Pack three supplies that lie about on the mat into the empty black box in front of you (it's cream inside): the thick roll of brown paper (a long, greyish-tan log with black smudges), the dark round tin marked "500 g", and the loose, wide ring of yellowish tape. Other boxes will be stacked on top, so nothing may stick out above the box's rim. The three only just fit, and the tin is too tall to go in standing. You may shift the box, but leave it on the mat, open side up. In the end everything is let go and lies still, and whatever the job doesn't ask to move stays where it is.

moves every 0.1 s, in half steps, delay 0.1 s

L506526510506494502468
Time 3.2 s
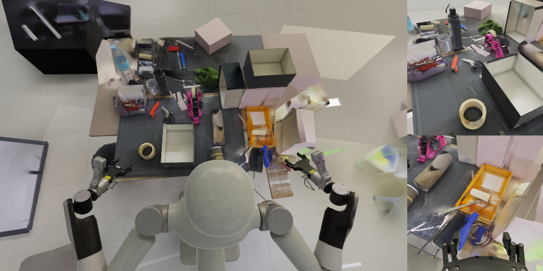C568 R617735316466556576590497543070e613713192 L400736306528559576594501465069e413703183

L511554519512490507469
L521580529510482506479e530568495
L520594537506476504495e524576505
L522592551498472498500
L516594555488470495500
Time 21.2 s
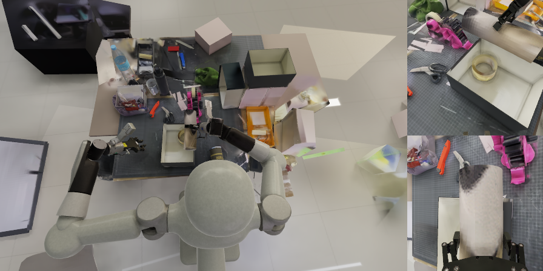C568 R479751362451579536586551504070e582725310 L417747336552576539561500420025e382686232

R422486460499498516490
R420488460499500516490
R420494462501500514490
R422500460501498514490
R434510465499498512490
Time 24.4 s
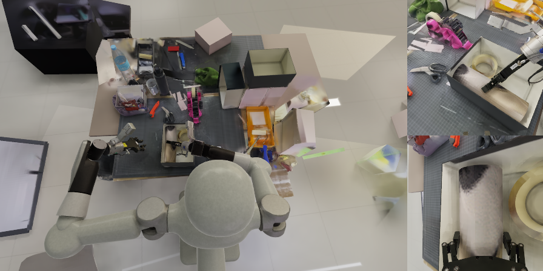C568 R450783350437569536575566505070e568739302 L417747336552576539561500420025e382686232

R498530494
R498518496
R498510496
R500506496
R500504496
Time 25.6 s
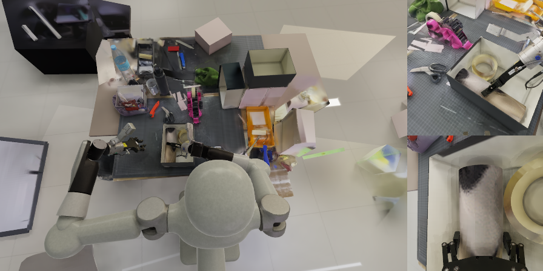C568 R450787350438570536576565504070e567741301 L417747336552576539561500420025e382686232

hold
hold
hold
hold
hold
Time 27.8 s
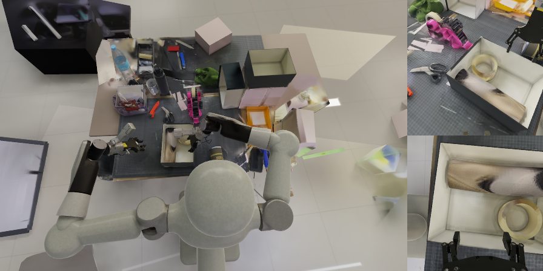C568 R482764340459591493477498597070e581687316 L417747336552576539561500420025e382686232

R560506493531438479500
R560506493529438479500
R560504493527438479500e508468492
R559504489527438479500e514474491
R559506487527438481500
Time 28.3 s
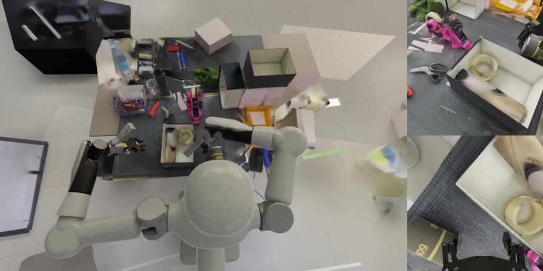C568 R497765337480598499425485565070e582675314 L417747336552576539561500420025e382686232

R563508487527438481500
R569510487527438481500
R571514485527438479500
R573524485527440481500
R573532483525440483500e541494484
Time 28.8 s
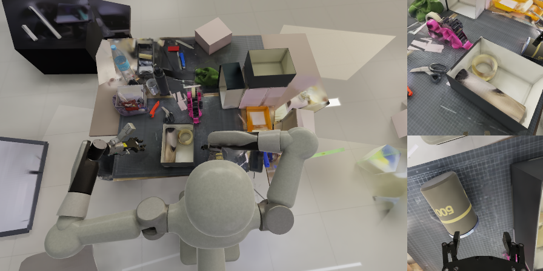C568 R514769333493598517401492507070e587668311 L417747336552576539561500420025e382686232

R555538484517456487500e530512493
R533544487510470490500
R514532491504486496500
R506514492
hold
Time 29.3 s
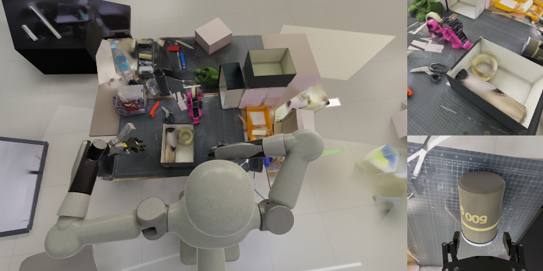C568 R522776331495597525402500482070e591669310 L417747336552576539561500420025e382686232

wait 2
R500514502
R500524502
R502530502
R500530500
R500532500e502534510
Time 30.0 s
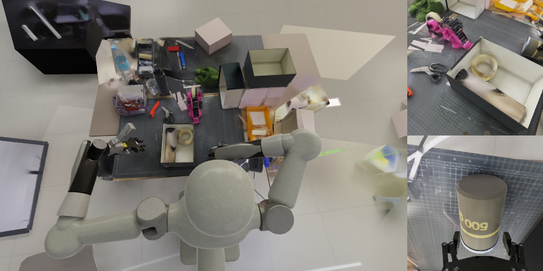C568 R522781332495597525402499483070e591672311 L417747336552576539561500420025e382686232

R500532500e504538510
R500528498
R500522500
R500512500
R500508498
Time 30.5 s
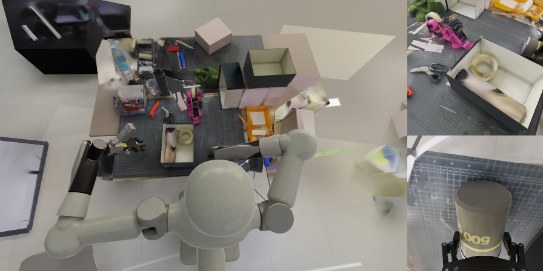C568 R522786332495597526402500482070e590676312 L417747336552576539561500420025e382686232

R502508498500500500460
R502508498500500500460
R502510498498500500460
R502510496
R500500500500500500490
R500500500
R502500498
R500500498
R500500500
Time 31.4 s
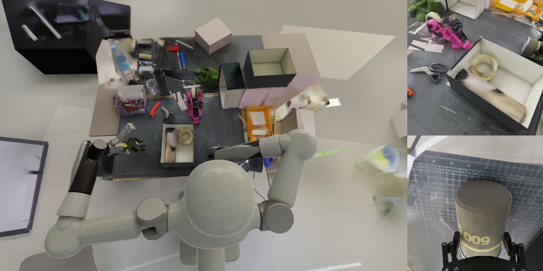C568 R522786332495596526402499482070e591676312 L417747336552576539561500420025e382686232

hold
R500486500
R500472500
R492446506
R486428509
R465414512e502472490
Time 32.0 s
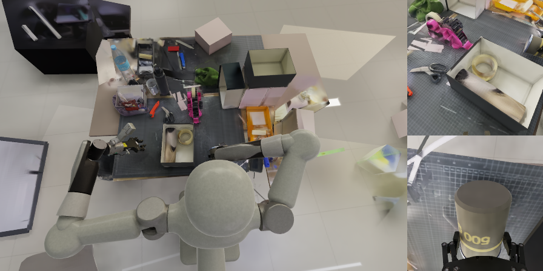C568 R521778331495597525402500482070e590672311 L417747336552576539561500420025e382686232

R453408514e488470493
R433414515502502506490
R423422517504504506490
R413436516504506508490
R407444516502508510490
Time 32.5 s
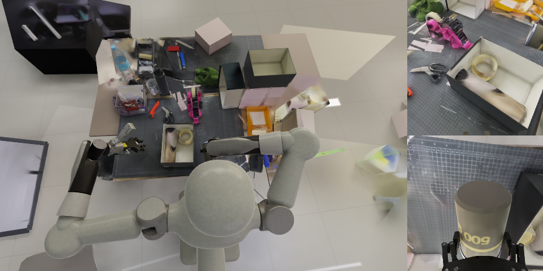C568 R506759333493597525401496486070e583666311 L417747336552576539561500420025e382686232

R403454516502508510490
R399460515502508510490e422484502
R397470511500508510490e418488500
R397470515502508510490
R403486512502508508490
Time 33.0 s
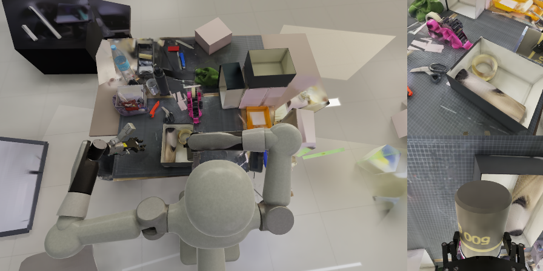C568 R481750336487596525401488494070e566665312 L417747336552576539561500420025e382686232

R414500508500506506490
R444518503
R466528502500502504490
R486520501
R494504502
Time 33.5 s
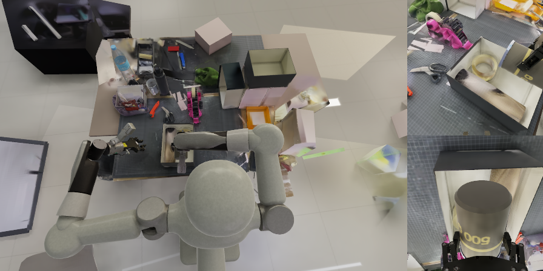C568 R469754337485596525401485497070e555668312 L417747336552576539561500420025e382686232

R498498504
R498498502
R498498502
R498496502
R498496502
R498498502
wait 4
R500512502
R500524502496500500490
R502542500
R500552498
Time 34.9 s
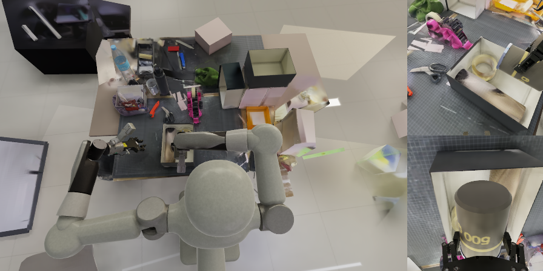C568 R468757338484596525401484498070e554671313 L417747336552576539561500420025e382686232

R502558496
R502560496
R502560496e497552512
R502562496e499558512
R500564490
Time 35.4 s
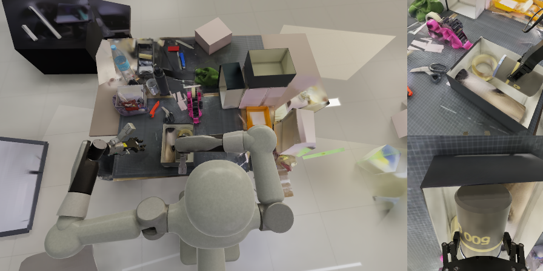C568 R468771339484596525401484497070e552680315 L417747336552576539561500420025e382686232

R500562494
R500554494
R502548494e502550504
R502536496e506548504
R502530492
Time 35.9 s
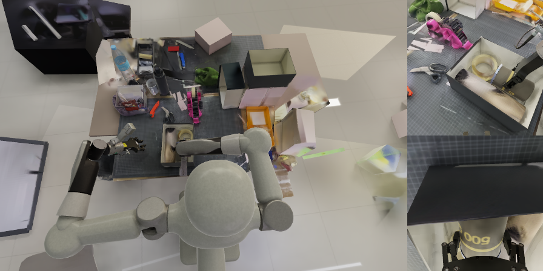C568 R468784338484596525401484497070e552689316 L417747336552576539561500420025e382686232

R500514496
R500506496
R500502496
R500502496
R500502496
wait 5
R500500500500500500514
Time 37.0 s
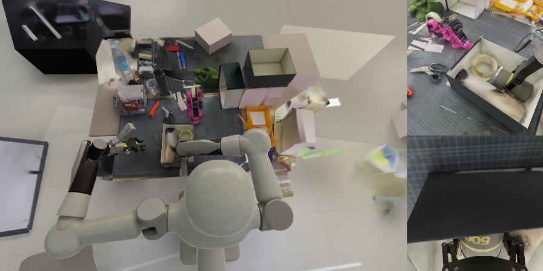C568 R468785338484596524401484498070e552692316 L417747336552576539561500420025e382686232

hold
hold
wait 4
R500470500500506500500
R500440500500514500500
R520406507502530500500
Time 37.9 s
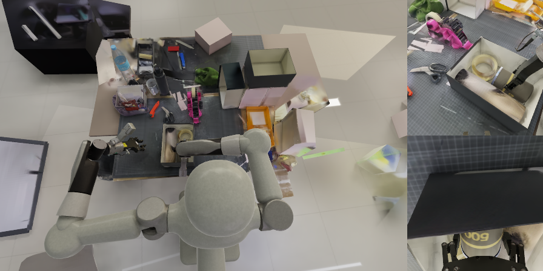C568 R468780337486596524401485503070e554689316 L417747336552576539561500420025e382686232

R542388508502542500500
R577406513502548500500
R607432515502552500500
R629460516500552500500
R633474516500550500500
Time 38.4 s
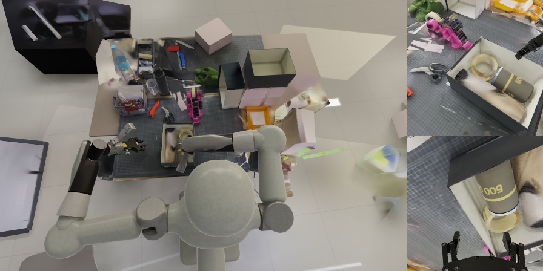C568 R490761339498596529412484544070e567678316 L417747336552576539561500420025e382686232

R634486514500538500500e599462482
R630490512500526500500e599458472
R603488515502514498500
R576490511
R538494506
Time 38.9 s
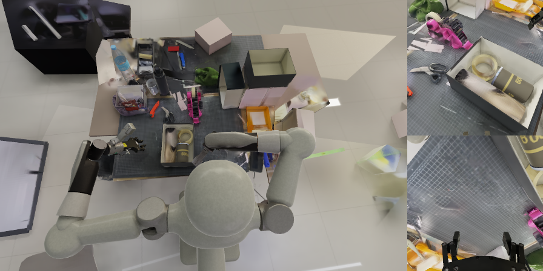C568 R517758341504596528423485562070e587672312 L417747336552576539561500420025e382686232

R514496503e510484490
Re500486496
R502498502
hold
hold
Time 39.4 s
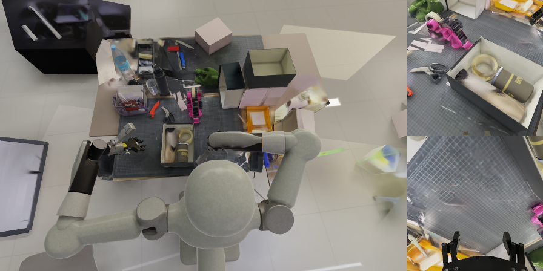C568 R519758342504596529423485562070e590670311 L417747336552576539561500420025e382686232

hold
hold
hold
hold
hold
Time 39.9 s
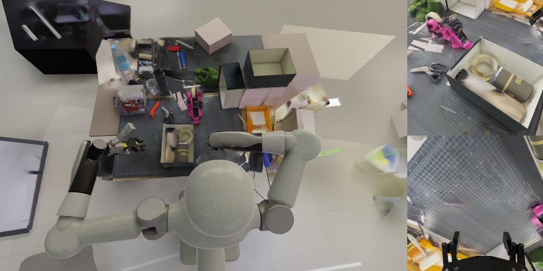C568 R519758342504596528423485562070e590670311 L417747336552576539561500420025e382686232

hold
hold
hold
hold
hold
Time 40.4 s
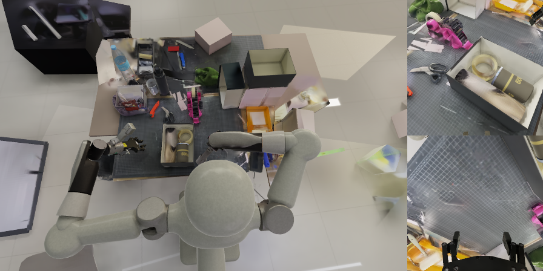C568 R519758342504596528423485562070e590670311 L417747336552576539561500420025e382686232

hold
hold
hold
hold
hold
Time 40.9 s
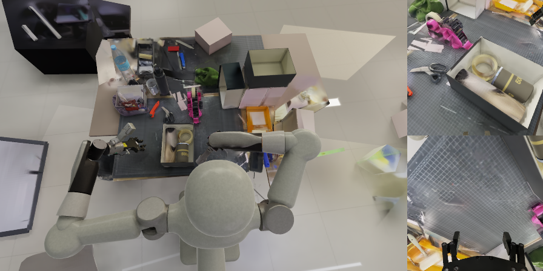C568 R519758342504596528423485562070e590670311 L417747336552576539561500420025e382686232

done
